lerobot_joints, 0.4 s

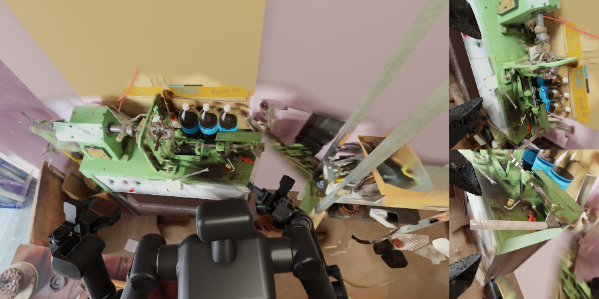R joints 27 -21 -7 -144 -98 40 -57, 352 -160 240, 66 27 -70, -30 -76 -58, 95. L joints 23 25 71 -152 -3 74 -96, 271 432 426, 75 -34 -57, -41 -91 0, 95. Camera -102 -10 1449, 48 -1 -87, -7 -100 -2
{"right_j1.pos": 27.5, "right_j2.pos": -20.9, "right_j3.pos": -7.4, "right_j4.pos": -144.2, "right_j5.pos": -98.0, "right_j6.pos": 39.8, "right_j7.pos": -56.8, "right_grip.pos": 100, "left_j1.pos": 22.5, "left_j2.pos": 25.0, "left_j3.pos": 71.2, "left_j4.pos": -152.0, "left_j5.pos": -3.0, "left_j6.pos": 74.4, "left_j7.pos": -95.6, "left_grip.pos": 100}

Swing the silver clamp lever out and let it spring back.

{"right_j1.pos": 27.8, "right_j2.pos": -21.1, "right_j3.pos": -6.8, "right_j4.pos": -144.3, "right_j5.pos": -98.0, "right_j6.pos": 39.2, "right_j7.pos": -57.3, "right_grip.pos": 100, "left_j1.pos": 22.5, "left_j2.pos": 25.0, "left_j3.pos": 71.2, "left_j4.pos": -152.0, "left_j5.pos": -3.0, "left_j6.pos": 74.4, "left_j7.pos": -95.6, "left_grip.pos": 100}
